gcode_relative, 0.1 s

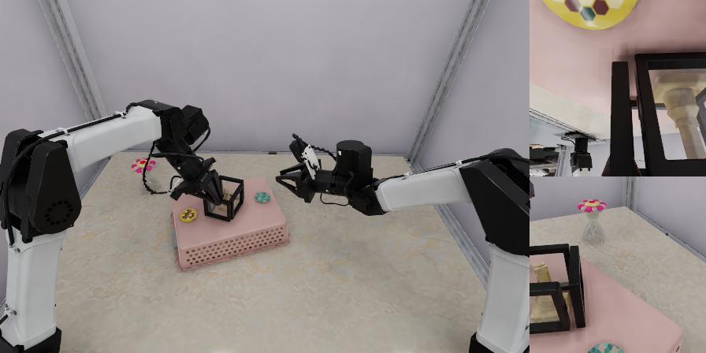R 407 -41 175, 43 88 -22, 90 -43 1, 25. L 341 119 152, -13 -53 -84, 96 -27 2, 10. Camera -170 11 650, 77 -1 -64, 0 -100 2

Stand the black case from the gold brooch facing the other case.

T1 G91 G1 X0.0 Y0.0 Z0.0 A0.0 B0.0 C0.0 S26.2
T2 G91 G1 X0.0 Y0.0 Z0.0 A0.0 B0.0 C0.0 S0.0
